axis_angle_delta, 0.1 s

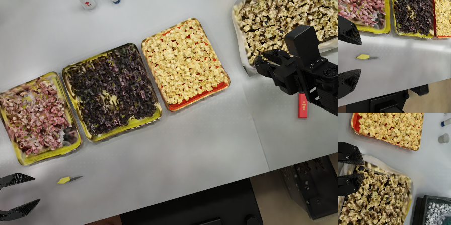R 430 -331 80, 57 18 -80, 32 -95 1, 16. L 260 337 99, 0 -65 -76, -100 0 -1, 50. Camera 284 -79 847, 10 3 -99, -28 -96 -6

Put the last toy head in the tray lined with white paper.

right position: 4.5 -4.3 0.3; rotation: 0.15 -0.30 -0.94 5.2; gripper: 0.0
left position: 0.0 0.0 0.0; gripper: 5.0
